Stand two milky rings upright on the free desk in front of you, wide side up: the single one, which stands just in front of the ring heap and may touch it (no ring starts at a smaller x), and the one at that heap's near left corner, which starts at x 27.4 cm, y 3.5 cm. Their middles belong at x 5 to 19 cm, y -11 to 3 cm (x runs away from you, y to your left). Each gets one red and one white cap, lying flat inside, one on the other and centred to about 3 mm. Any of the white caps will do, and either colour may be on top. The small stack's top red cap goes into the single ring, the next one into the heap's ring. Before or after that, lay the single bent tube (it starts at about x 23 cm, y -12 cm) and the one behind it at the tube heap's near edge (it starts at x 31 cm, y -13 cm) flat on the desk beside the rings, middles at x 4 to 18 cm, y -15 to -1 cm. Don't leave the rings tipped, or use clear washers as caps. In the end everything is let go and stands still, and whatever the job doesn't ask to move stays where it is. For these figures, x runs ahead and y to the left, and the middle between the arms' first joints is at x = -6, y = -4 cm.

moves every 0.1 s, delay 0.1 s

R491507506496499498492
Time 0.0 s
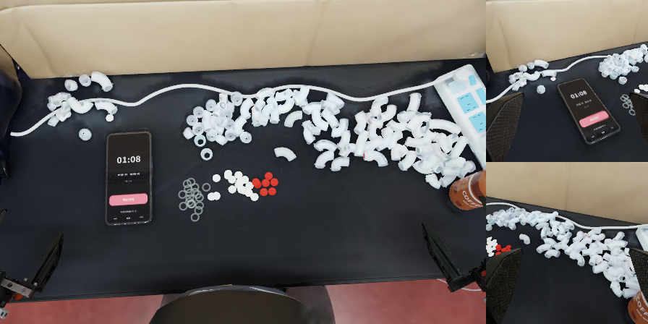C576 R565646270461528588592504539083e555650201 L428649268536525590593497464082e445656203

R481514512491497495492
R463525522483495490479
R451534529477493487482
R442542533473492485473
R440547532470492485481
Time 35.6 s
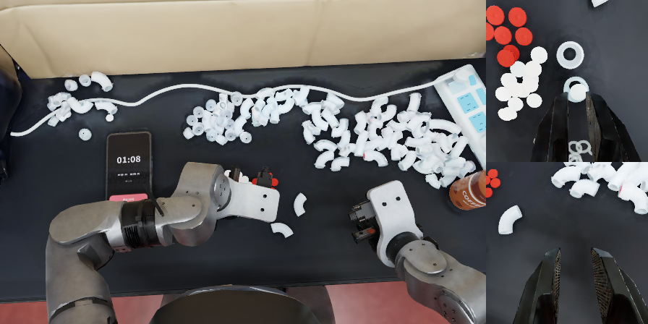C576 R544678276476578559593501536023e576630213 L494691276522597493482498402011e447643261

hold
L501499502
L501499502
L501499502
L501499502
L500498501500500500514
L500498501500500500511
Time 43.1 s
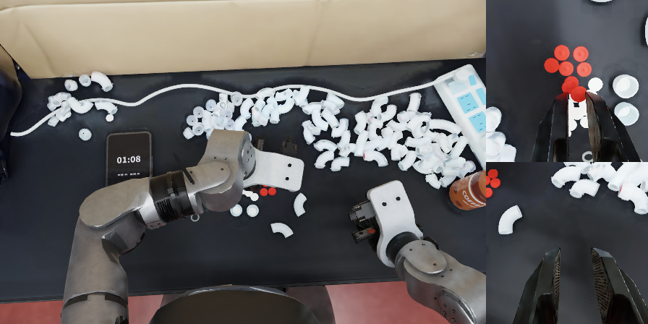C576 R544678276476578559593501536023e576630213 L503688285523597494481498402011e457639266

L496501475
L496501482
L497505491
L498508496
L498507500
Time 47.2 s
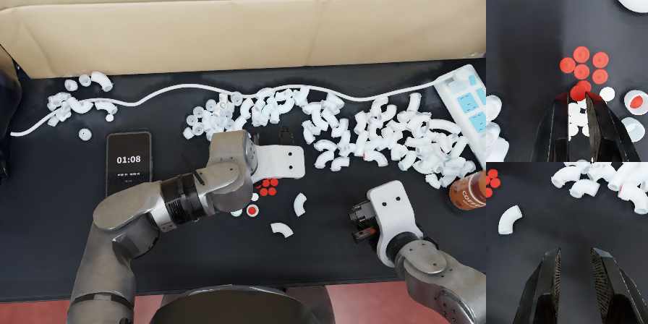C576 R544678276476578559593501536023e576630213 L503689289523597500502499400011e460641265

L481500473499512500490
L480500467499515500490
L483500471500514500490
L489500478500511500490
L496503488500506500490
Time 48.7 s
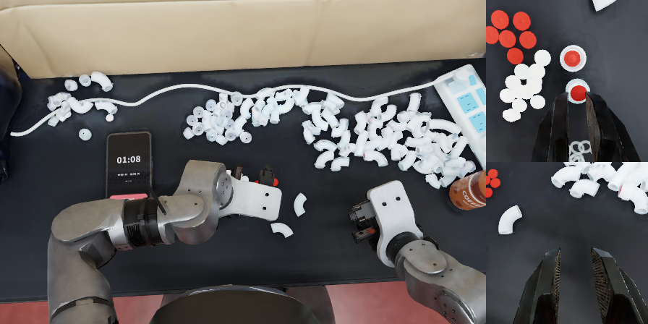C576 R544678276476578559593501536023e576630213 L495690276522597493482498402011e448642262

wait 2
L500500499500500500514
L500500499500500500511
L500495500500500500508
L500491500
L489487501500498497500
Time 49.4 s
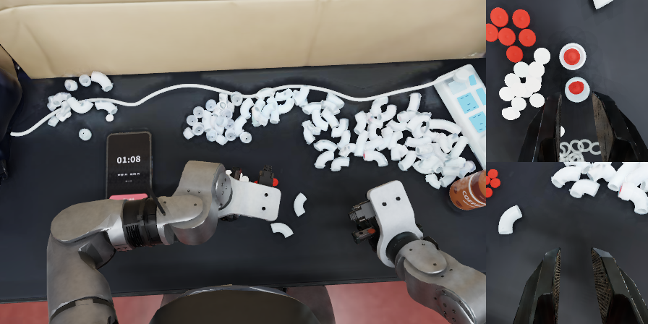C576 R544678276476578559593501536023e576630213 L494690276522597494482498402022e446642261

L479486502500496495500
L462480502499493490500
L454475501498492486500
L452473503500491486500
L461471504501493485500
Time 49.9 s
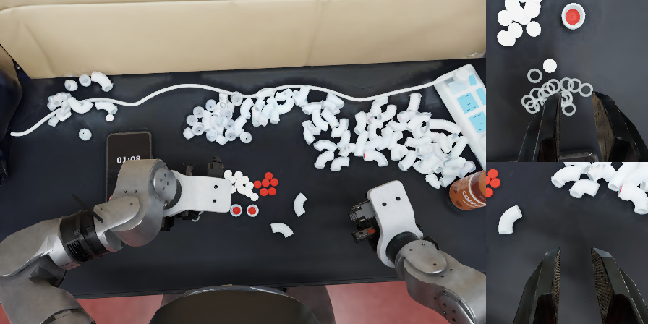C576 R544678276476578559593501536023e576630213 L477684276530595495494497400022e432639252

L473476505502496488500
L482480506502497491500
L493487505501499494500
L497493502500499497500e496492497
L500497500e498494500
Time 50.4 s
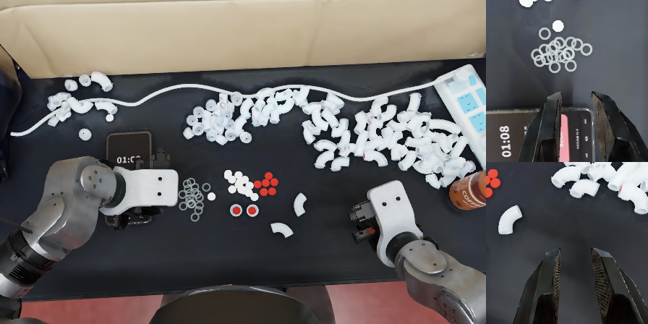C576 R544678276476578559593501536023e576630213 L466677277541591499500499400022e422634240

hold
L502499499
hold
hold
hold
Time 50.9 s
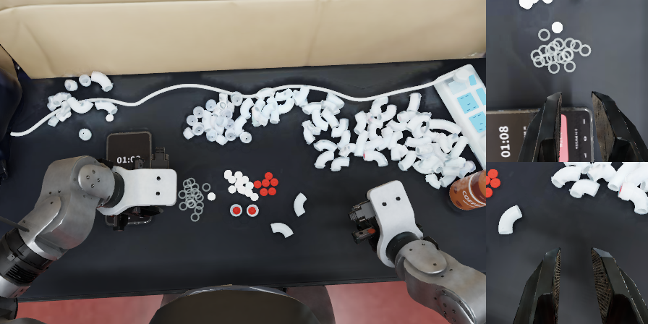C576 R544678276476578559593501536023e576630213 L466677277542591498500498400022e422633240

hold
hold
hold
hold
hold
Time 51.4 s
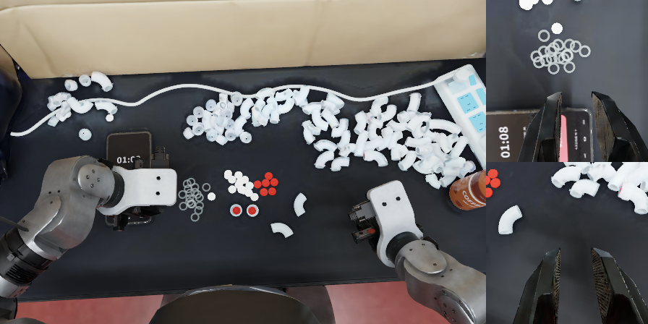C576 R544678276476578559593501536023e576630213 L466676277542591498500498400022e422632240

hold
hold
hold
hold
hold
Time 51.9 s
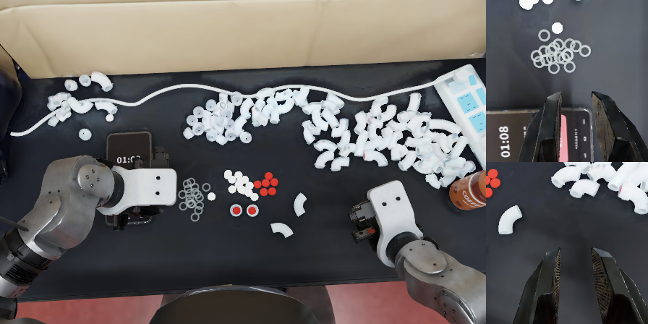C576 R544678276476578559593501536023e576630213 L466676277542591498501498400022e422632240

hold
hold
hold
hold
hold
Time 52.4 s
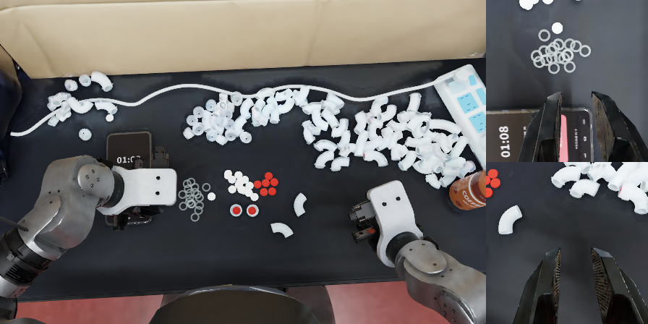C576 R544678276476578559593501536023e576630213 L466676277542591498501498400022e422632240

done
